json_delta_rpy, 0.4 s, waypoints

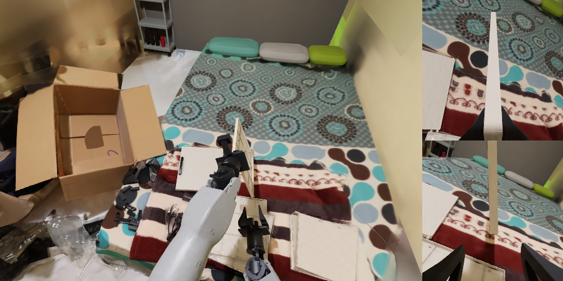R 489 -119 201, 99 -9 -6, -5 -91 40, 55. L 635 -55 362, 83 -28 -48, -6 -90 42, 12. Base. Camera 159 63 986, 66 -3 -75, -3 -100 1

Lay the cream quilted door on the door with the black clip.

{"right": {"position": {"x": 7.7, "y": -0.9, "z": 4.4}, "rotation": {"roll": -0.1, "pitch": -0.7, "yaw": 0.0}}, "left": {"position": {"x": -0.4, "y": -0.3, "z": -0.4}, "grip": 0.00}, "base": {"forward": -0.1, "left": 0.1, "turn_left": 0.0}}
